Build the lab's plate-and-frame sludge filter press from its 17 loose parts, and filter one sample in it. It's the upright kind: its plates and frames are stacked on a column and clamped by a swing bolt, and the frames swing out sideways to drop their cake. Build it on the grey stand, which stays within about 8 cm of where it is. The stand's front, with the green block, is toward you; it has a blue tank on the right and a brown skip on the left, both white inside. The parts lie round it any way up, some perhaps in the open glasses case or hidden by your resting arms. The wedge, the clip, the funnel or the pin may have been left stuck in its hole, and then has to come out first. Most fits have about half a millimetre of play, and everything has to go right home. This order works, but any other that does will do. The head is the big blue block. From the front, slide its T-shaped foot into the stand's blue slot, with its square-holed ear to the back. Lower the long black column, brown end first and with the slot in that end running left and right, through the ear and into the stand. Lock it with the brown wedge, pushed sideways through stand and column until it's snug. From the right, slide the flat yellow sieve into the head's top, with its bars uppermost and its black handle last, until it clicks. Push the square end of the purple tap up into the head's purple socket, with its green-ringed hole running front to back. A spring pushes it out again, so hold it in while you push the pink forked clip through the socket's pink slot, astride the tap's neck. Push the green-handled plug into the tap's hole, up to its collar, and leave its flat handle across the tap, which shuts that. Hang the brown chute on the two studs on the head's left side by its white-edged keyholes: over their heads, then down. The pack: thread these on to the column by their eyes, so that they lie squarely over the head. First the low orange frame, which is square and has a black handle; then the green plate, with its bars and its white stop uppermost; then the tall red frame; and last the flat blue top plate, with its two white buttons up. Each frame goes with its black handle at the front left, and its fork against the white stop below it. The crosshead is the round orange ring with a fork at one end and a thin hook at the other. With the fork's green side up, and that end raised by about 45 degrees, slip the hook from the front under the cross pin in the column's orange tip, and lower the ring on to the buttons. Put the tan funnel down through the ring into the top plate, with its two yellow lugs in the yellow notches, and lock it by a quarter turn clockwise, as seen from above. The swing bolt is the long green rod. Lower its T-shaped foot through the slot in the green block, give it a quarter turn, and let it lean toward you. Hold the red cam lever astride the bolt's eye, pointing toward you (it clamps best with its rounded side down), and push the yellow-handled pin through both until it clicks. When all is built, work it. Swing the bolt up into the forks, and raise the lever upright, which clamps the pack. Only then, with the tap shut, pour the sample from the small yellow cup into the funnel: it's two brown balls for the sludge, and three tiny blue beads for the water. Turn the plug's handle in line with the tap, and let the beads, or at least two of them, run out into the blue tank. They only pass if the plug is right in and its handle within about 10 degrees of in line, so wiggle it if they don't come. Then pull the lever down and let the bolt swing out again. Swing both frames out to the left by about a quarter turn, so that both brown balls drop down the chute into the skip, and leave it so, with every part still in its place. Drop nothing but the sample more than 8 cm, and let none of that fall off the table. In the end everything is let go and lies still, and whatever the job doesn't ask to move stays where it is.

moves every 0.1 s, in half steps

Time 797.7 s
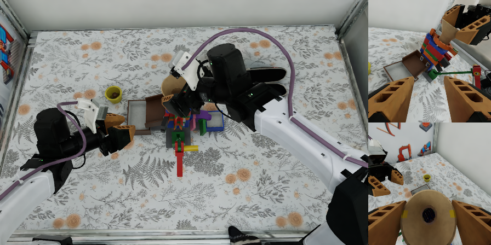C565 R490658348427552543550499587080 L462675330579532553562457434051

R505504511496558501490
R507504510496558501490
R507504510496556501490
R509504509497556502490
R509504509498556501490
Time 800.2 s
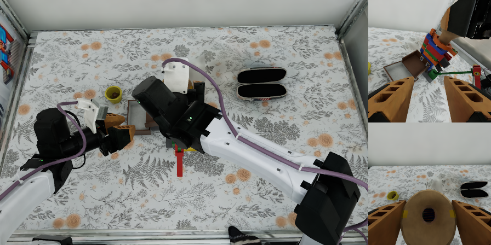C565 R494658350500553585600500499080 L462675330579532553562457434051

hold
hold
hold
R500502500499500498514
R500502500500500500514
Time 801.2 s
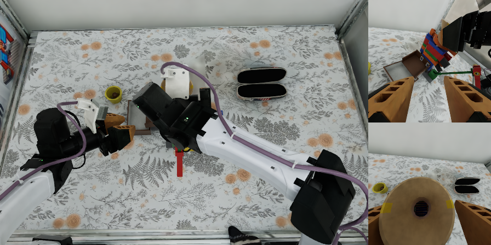C565 R497665347508559580599488499092 L462675330579532553562457434051

R479430481515500524500
R478414459515500524500
R479402444516500526500
R489396437515492524500
R502396437512488523500
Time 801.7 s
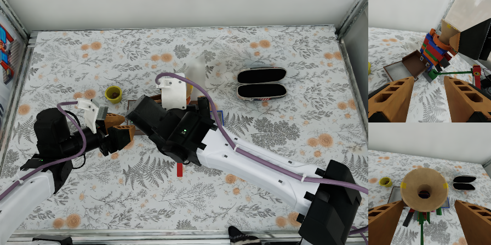C565 R496660338506559580599487502092 L462675330579532553562457434051

R515416442507476520500
R519442444502464513500
R509464447501452509500
R492468451503442510500
R475464459506438515500
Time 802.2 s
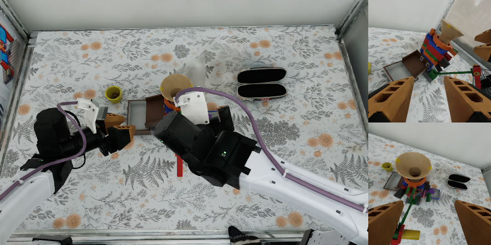C565 R506657327498563578596480519092 L462675330579532553562457434051

R466456466511436519500
R459452470516434523500
R459450473522434524500
R459448477525436524500
R456442480529436526500
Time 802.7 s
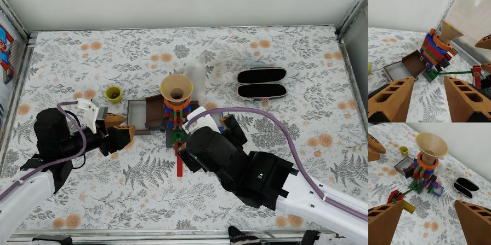C565 R510662317477567571582474550092 L462675330579532553562457434051

R452440480534436527500
R452438480537436528500
R452434480540436528500
R451428483543436529500
R451424483548438530500
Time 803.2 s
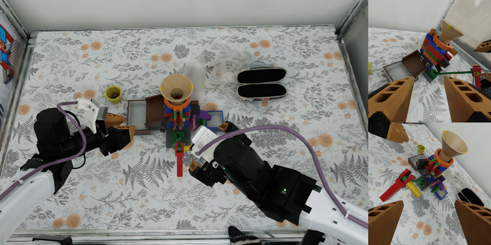C565 R512667311457563565559466573092 L462675330579532553562457434051

R450422482551438530500
R450420479554438530500
R452416480557440531500
R452414480559440531500
R453412479562442532500
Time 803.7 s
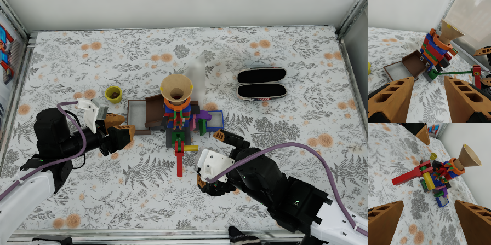C565 R512672306440555558535453581092 L462675330579532553562457434051

R455410478562442532500
R457408477565442532500
R457404477568444533500
R458406476570444533500
R460404475573446534500
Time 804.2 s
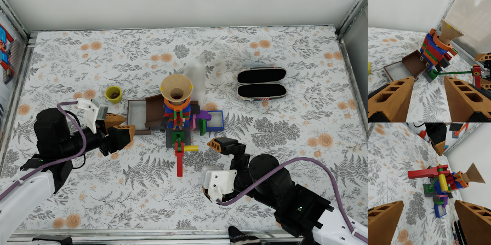C565 R511676303427546550513437576092 L462675330579532553562457434051

R461404474575446533500
R461400474578448533500
R463400472580448533500
R466406473579450532500
R469412470581452531500
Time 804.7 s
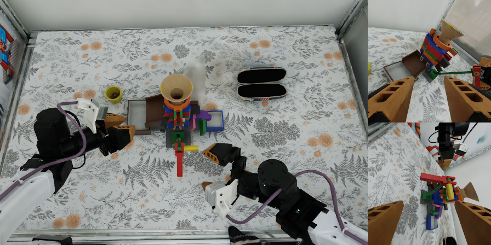C565 R509678300416534542497419559092 L462675330579532553562457434051

R469412470581452531500
R471412469584454531500
R472410471586454532500
R473410470586456532500
R473410470588456533500
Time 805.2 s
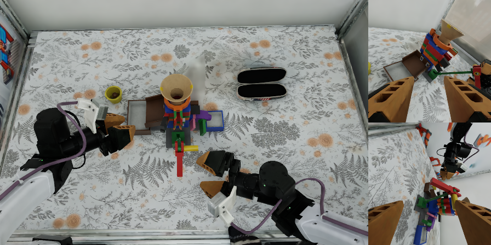C565 R507682298408524532488407535092 L462675330579532553562457434051

R475410469585460533500
R479408471578464533500
R481406474572468532500
R484410477568472533500
R484420477563472529500
